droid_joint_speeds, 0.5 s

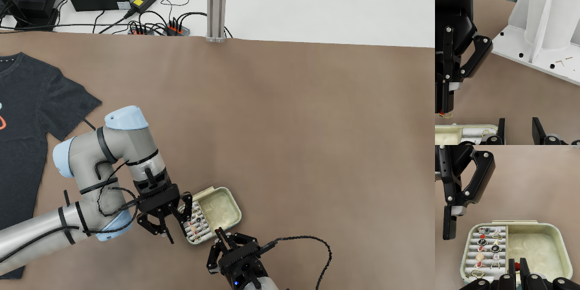R joints 1 -69 97 -38 45 45, 304 -53 85, 70 39 -60, 49 -87 0, 9. L joints -35 -130 -78 -109 -160 82, 296 51 101, -67 -35 -65, -47 88 1, 32. Camera 211 -28 844, 40 -1 -92, 3 -100 3

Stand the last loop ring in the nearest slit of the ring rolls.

[0.00, 0.05, -0.06, 0.01, 0.00, 0.00, 1.00, -0.04, 0.10, -0.18, 0.15, -0.03, 0.08, 0.64]
